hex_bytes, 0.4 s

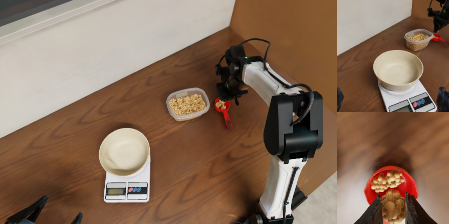R 225 721 466, -2 98 20, 96 -4 28, 20. L -241 530 39, 37 24 90, 93 0 -38, 88. Camera 792, 0 88 48, 100 0 0

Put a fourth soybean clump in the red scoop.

7E57F98818017F7803B67800800800800800800045
